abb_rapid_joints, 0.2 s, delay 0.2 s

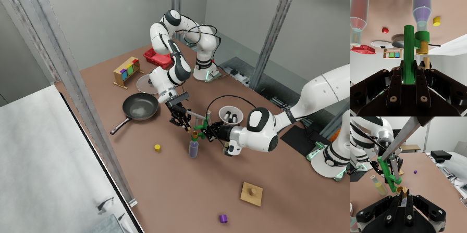R joints -30 60 74 -107 -10 158 -64, 574 -32 248, 1 83 -55, 100 -1 -1, 16. L joints -43 15 5 -118 -101 144 -57, 512 25 253, 19 -86 -48, 97 23 -2, 21. Camera 1019 443 1100, -39 -52 -76, -80 61 0
T_ROB_R: MoveAbsJ [-30.0,59.9,74.0,-107.2,-10.1,158.1,-64.0], vmax, fine, tool0;
T_ROB_R: g_MoveTo 15.9;
T_ROB_L: MoveAbsJ [-43.3,14.5,5.0,-118.4,-101.4,144.4,-57.3], vmax, fine, tool0;
T_ROB_L: g_MoveTo 21.2;

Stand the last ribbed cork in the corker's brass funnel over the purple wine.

T_ROB_R: MoveAbsJ [-29.8,59.9,74.2,-107.5,-10.0,158.1,-63.8], vmax, fine, tool0;
T_ROB_R: g_MoveTo 0.3;
T_ROB_L: MoveAbsJ [-43.3,14.6,5.0,-118.5,-101.4,144.5,-57.3], vmax, fine, tool0;
T_ROB_L: g_MoveTo 0.0;
